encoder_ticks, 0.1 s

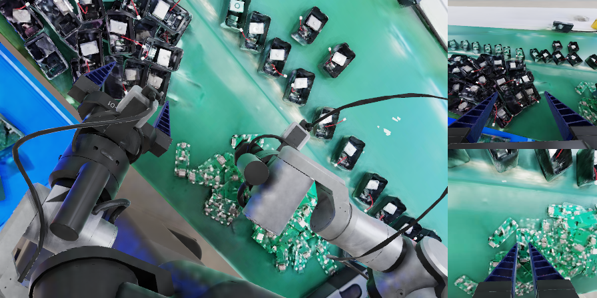R joints -46 -20 74 -101 -28 99 11, 239 -64 18, 20 -21 -96, -27 -95 15, 25. L joints 48 17 -11 -141 11 27 94, 254 226 137, 82 -11 -56, -15 -99 -2, 103. Camera 150 326 956, 9 -32 -94, 43 -84 32
1525,1821,2891,896,1729,3177,2170,25,2596,2244,1927,449,2172,2360,3115,103

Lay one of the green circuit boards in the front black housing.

1500,1815,2909,896,1705,3166,2191,15,2596,2244,1927,449,2172,2360,3115,103
